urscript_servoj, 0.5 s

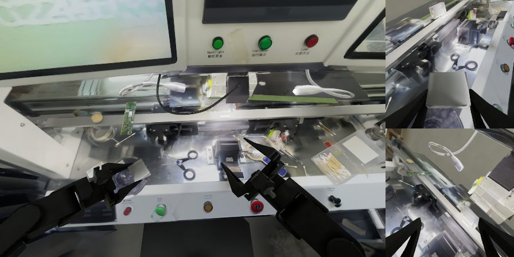R joints 27 19 14 -128 18 20 6, 368 -79 260, 78 61 -16, 60 -64 48, 77. L joints -25 -45 -14 106 12 -27 4, 353 198 142, 56 -72 -42, -82 -55 -15, 53. Torso joints 20. Base. Camera 217 24 642, 50 0 -87, 0 -100 0
servoj([0.4784, 0.3392, 0.2502, -2.2303, 0.3207, 0.3543, 0.1021]) # right
rq_move(58) # right
servoj([-0.4320, -0.7837, -0.2529, 1.8527, 0.2057, -0.4659, 0.0747]) # left
rq_move(120) # left
set_torso([0.020])
set_base([0.000, 0.000, 0.0000])

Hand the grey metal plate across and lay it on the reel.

servoj([0.6001, 0.0445, 0.2453, -2.1822, 0.3459, 0.0410, -0.1403]) # right
rq_move(55) # right
servoj([-0.4043, -0.7528, -0.2412, 1.5168, 0.2719, -0.4874, 0.2548]) # left
rq_move(151) # left
set_base([0.000, 0.000, 0.0005])
